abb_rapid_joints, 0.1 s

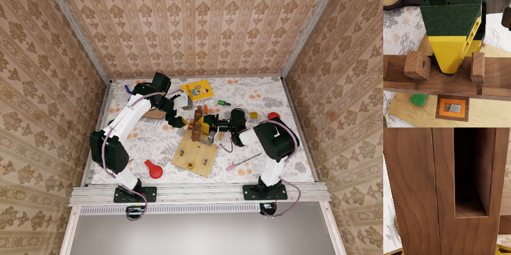R joints 26 105 36 65 -58 -84, 296 -10 154, 12 99 -4, 18 2 98, 40. L joints -24 96 92 -63 40 58, 298 55 242, -1 -71 -71, -100 1 0, 80. Camera -169 16 958, 49 2 -87, -1 -100 -3
T_ROB_R: MoveAbsJ [25.5,105.2,35.8,65.4,-57.9,-83.6], vmax, fine, tool0;
T_ROB_R: g_MoveTo 39.9;
T_ROB_L: MoveAbsJ [-24.4,96.0,92.1,-63.4,40.3,57.9], vmax, fine, tool0;
T_ROB_L: g_MoveTo 79.8;

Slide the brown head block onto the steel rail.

T_ROB_R: MoveAbsJ [26.7,106.7,38.6,68.2,-60.7,-87.9], vmax, fine, tool0;
T_ROB_R: g_MoveTo 0.0;
T_ROB_L: g_MoveTo 80.8;
